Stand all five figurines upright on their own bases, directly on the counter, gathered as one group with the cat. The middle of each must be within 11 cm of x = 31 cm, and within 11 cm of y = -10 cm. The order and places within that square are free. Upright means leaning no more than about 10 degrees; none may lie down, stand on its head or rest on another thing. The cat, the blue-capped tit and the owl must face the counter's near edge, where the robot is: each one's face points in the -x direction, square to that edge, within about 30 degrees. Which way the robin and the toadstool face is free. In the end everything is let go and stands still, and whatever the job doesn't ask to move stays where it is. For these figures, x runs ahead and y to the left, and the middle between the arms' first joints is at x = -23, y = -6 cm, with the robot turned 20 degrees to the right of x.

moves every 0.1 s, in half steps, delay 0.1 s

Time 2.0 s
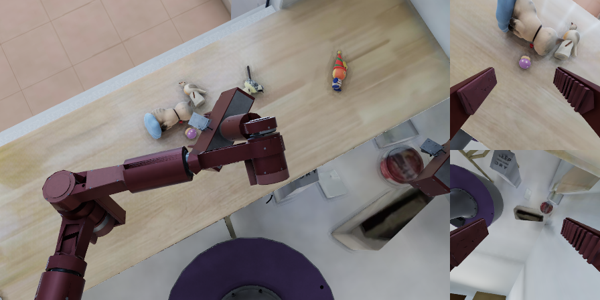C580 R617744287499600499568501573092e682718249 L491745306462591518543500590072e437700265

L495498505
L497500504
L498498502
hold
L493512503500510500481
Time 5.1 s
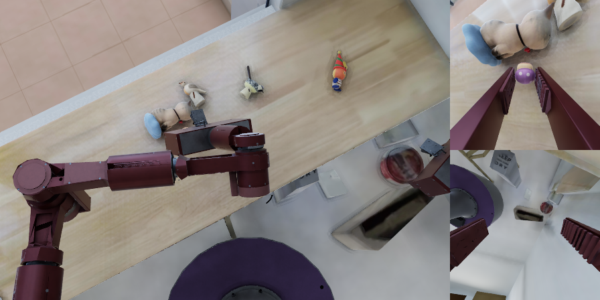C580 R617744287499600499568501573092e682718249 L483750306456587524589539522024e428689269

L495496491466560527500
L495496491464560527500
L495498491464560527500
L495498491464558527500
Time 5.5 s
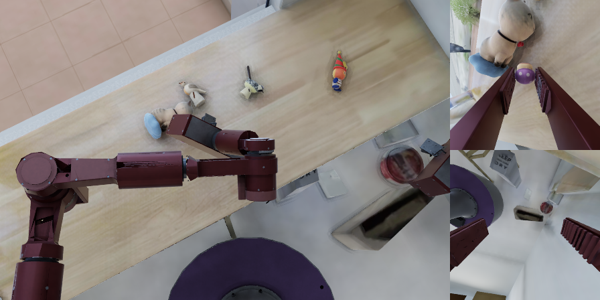C580 R617744287499600499568501573092e682718249 L482750304449583523576555466024e431683271

L495496491462556527500
L495496491460556527500
L495496491458556526500
L495496493458556526500
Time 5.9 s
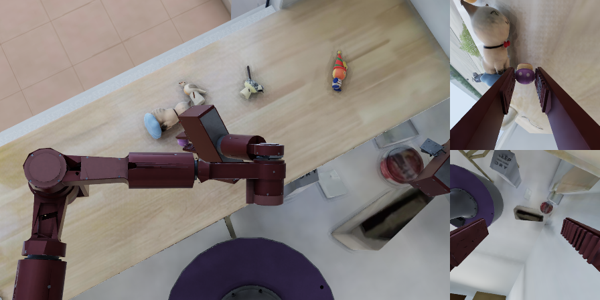C580 R617744287499600499568501573092e682718249 L481750302443579522539549422024e436678272

L495498491456554526500e520492499
L495498491454554526500e522494499
L495498491454552526500
L495508493463542521500
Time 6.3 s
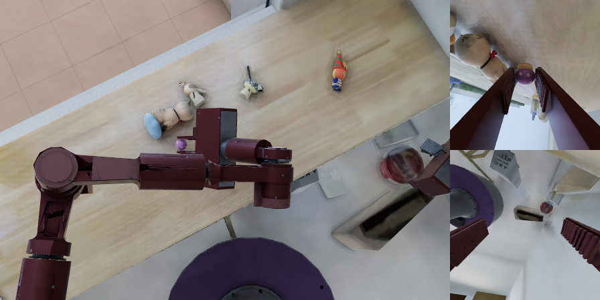C580 R617744287499600499568501573092e682718249 L480750300438575521497524403024e440676272

L497520493469534518500
L499532496482518510500
L502540498
L500524500
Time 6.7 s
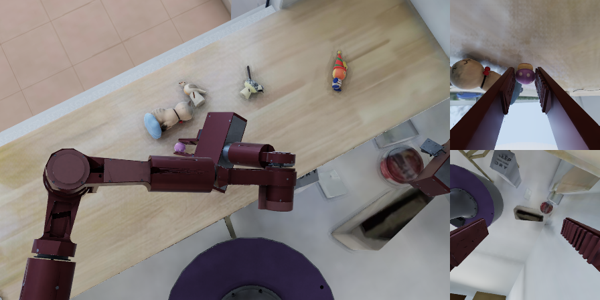C580 R617744287499600499568501573092e682718249 L479754299433572520471500404024e444676272

L500506500e498514498
Le498510498
hold
hold
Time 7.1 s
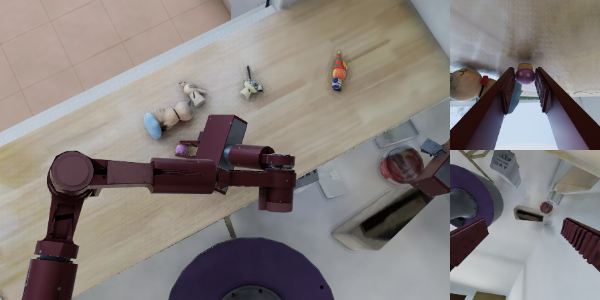C580 R617744287499600499568501573092e682718249 L480757298433572520471499404024e444678271

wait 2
L500502500
L500506500
L500506500
L500504500
L500504500
L500506500e496516497
L500506500e496518497
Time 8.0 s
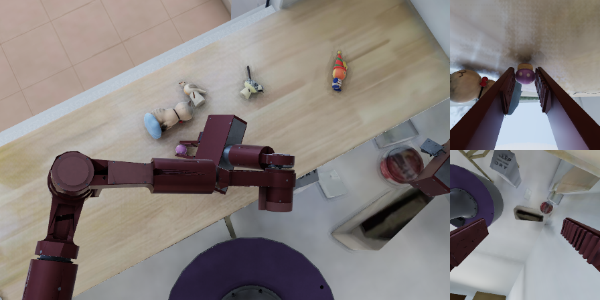C580 R617744287499600499568501573092e682718249 L480758299433572520471500404024e444679271

L500506498
L500506500
L500506500
L500500500
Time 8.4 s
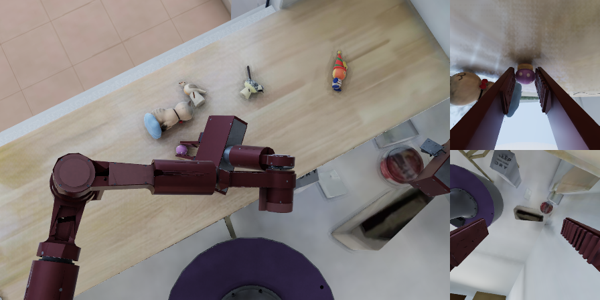C580 R617744287499600499568501573092e682718249 L480758299433571520471500404024e444681271

L500500500
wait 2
L500502500500500500524
L500500500500500500524
L500500500500500500507
hold
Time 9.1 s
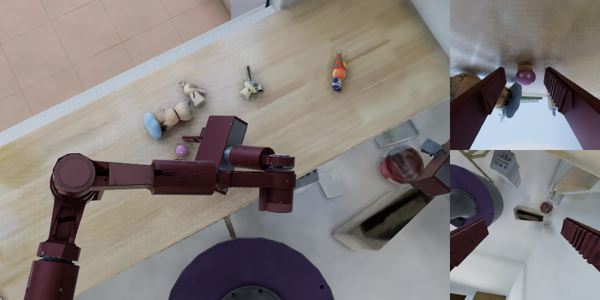C580 R617744287499600499568501573092e682718249 L480759299433572520471500404047e444681271

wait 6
L519478495
L538458487
L544444504504486486538
L543438522508472475538
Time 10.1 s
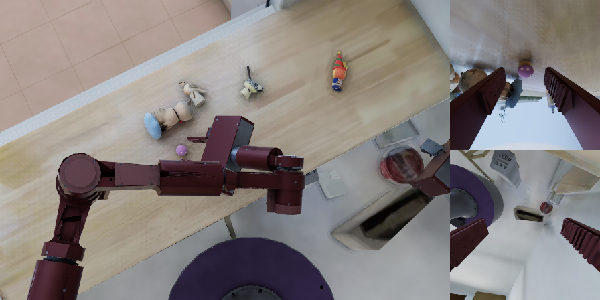C580 R617744287499600499568501573092e682718249 L485753297434573519473500404059e446679271

L515454551509456465515
L492474570510442457500
L483478576506436458500
L483480574502436460500
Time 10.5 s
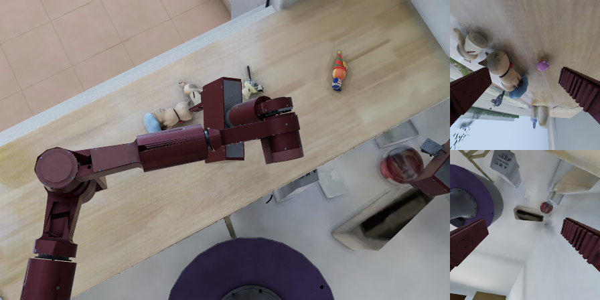C580 R617744287499600499568501573092e682718249 L487744309452588503511510401085e441675272

L484482568501440468500
L487484559498446473500
L491500535496466483500
L492516515497484493500
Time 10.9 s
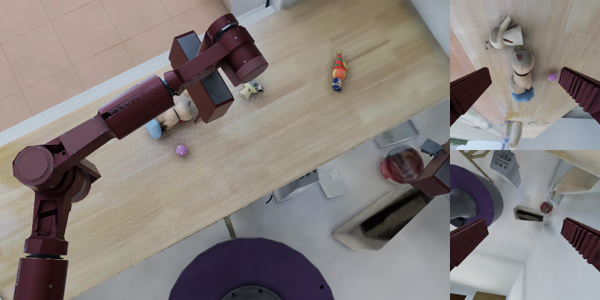C580 R617744287499600499568501573092e682718249 L484741323475596488552502415085e435674273

L495512505498494498500
hold
hold
hold
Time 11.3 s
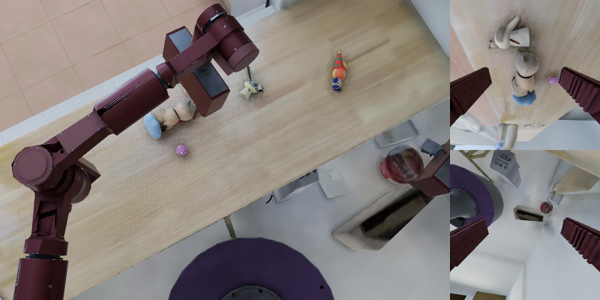C580 R617744287499600499568501573092e682718249 L483743324478596486556500417085e435675273

L499512496500500500486
L497526493500498500486
L493542491500498500495
L492552487
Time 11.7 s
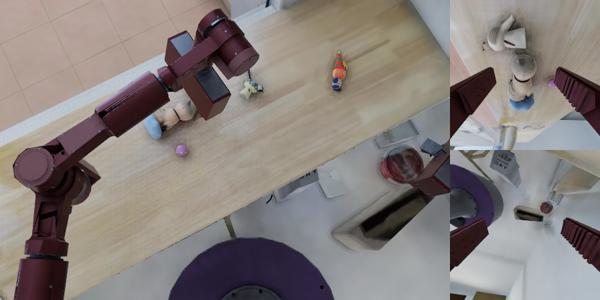C580 R617744287499600499568501573092e682718249 L483747323479597485556500417073e434677272

L490552488
L489546492
L493532495
L495522495
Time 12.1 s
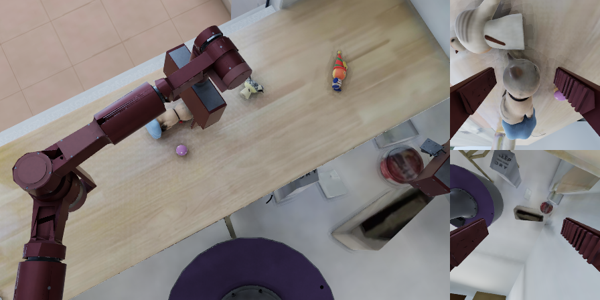C580 R617744287499600499568501573092e682718249 L482757321479597485556499417072e431683271

L498512498500500500464
L500504500500500500464
L500500500500500500487
L500500500500500500492
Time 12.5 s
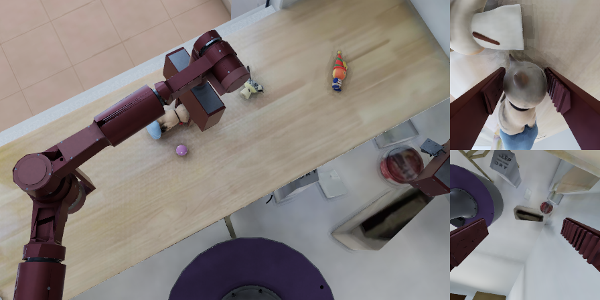C580 R617744287499600499568501573092e682718249 L481759320479597485556499417045e431684271

L500500500500500500492
L500500500500500500492
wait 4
L498472500
L500442500
L494426487505502477490
L486420474511506455490
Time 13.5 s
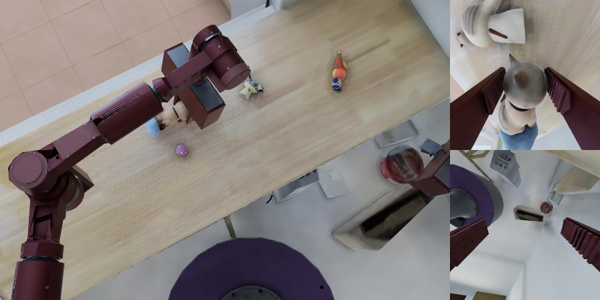C580 R617744287499600499568501573092e682718249 L481752319482597486556498417045e426682270

L474436468516508448490
L473452464516506444490
L475470462516506442490
L475482462518506442490
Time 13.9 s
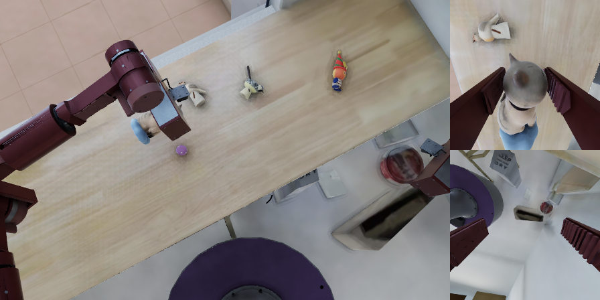C580 R617744287499600499568501573092e682718249 L477738313521598497548487413045e394689260

L472490458520506442490
L474494458521504440490e408600355
L474498458521502440490e430598342
L474498456522502443490
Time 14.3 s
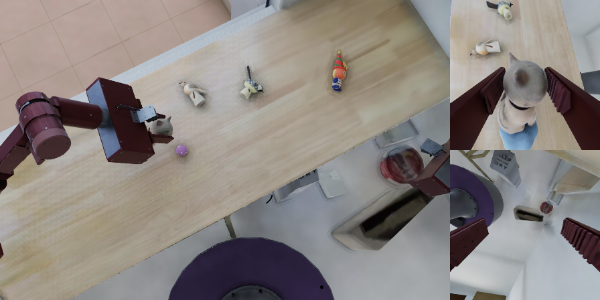C580 R617744287499600499568501573092e682718249 L473735304563577510535483408045e371708232

L472498454525502441490
L472498454525500441490
L474492454525498441490
L472488454525498439490
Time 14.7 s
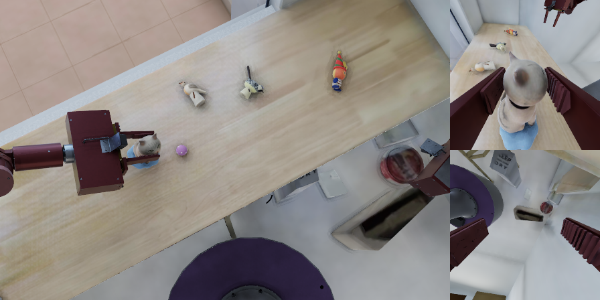C580 R617744287499600499568501573092e682718249 L468733296588544519527489404045e364722202

L477498460522496449490
L483512465516496458490
L491526480507498477490e556544460
L501538494501500494490e534526487
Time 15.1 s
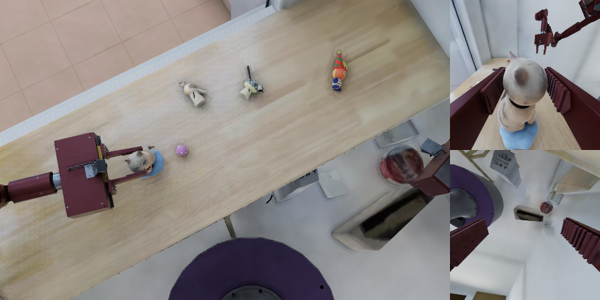C580 R617744287499600499568501573092e682718249 L463733287597503526526497403045e374736179

L502522500
L500504500
hold
hold
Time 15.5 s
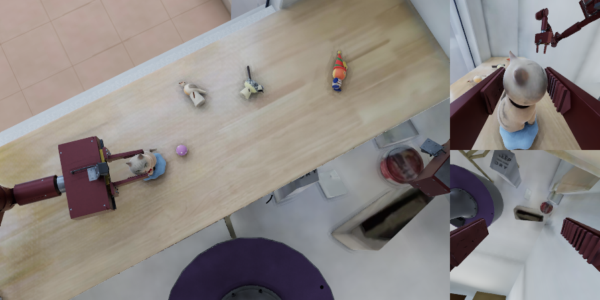C580 R617744287499600499568501573092e682718249 L463737287597501526526496403045e378739177

L500502500
L500504500
L500504500
L500504500
hold
L500504502
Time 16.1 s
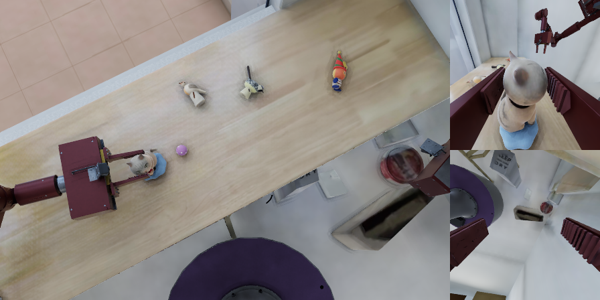C580 R617744287499600499568501573092e682718249 L463737287597501526526497403045e378739177

L500506500
L500504500
L500504500
hold
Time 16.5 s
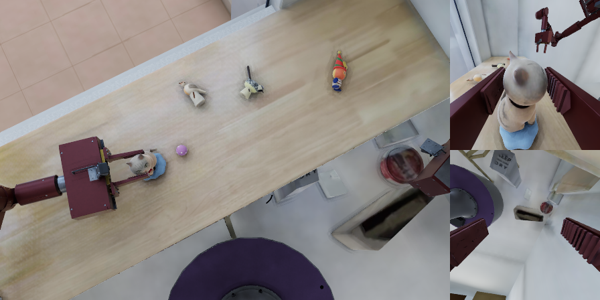C580 R617744287499600499568501573092e682718249 L463738287597501526526497403045e378739178

L500504500
L500504500
L500504500
L500506500
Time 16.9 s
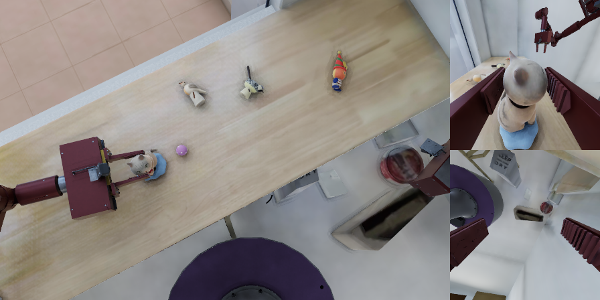C580 R617744287499600499568501573092e682718249 L463738287597501526526497403045e379739177

L500506500
L500500500
L500500500
hold
